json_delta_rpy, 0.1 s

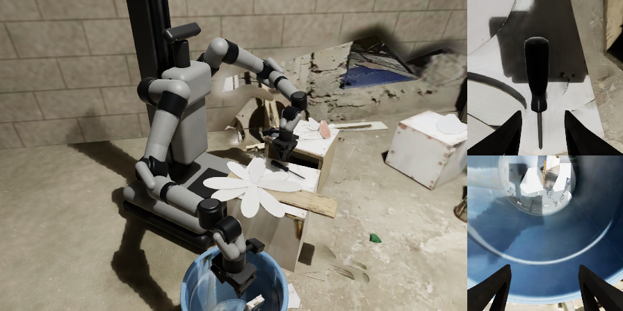R 511 -477 339, -1 -10 -100, 97 -23 2, 60. L 435 113 386, 4 0 -100, 26 96 1, 38. Base. Camera 722 -850 1064, -40 72 -56, 87 48 0

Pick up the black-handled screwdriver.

{"right": {"grip": 0.67}, "left": {"position": {"x": 0.0, "y": 1.4, "z": -5.5}, "rotation": {"roll": 0.0, "pitch": -0.2, "yaw": 0.1}}}
